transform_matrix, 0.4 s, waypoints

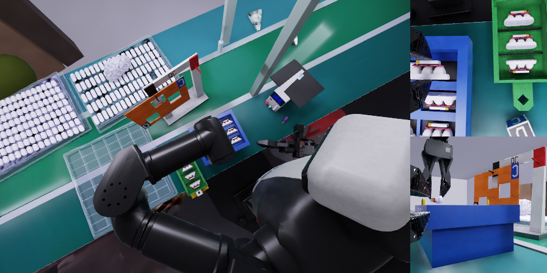R 187 -107 113, 66 75 0, 0 0 -100, 20. L 282 127 141, -6 0 -100, 99 -12 -6, 26. Camera 227 192 927, 16 -10 -98, -53 -85 0
right matrix: 0.751 0.000 0.661 0.187 -0.661 -0.002 0.751 -0.107 0.001 -1.000 -0.001 0.113; gripper: 0.020
left matrix: 0.116 0.992 -0.056 0.282 0.993 -0.116 0.005 0.127 -0.002 -0.056 -0.998 0.141; gripper: 0.026

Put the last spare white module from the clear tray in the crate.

right matrix: 0.750 0.000 0.661 0.187 -0.661 -0.003 0.750 -0.107 0.002 -1.000 -0.002 0.113
left matrix: 0.117 0.992 -0.056 0.283 0.993 -0.117 0.004 0.127 -0.003 -0.056 -0.998 0.124; gripper: 0.000
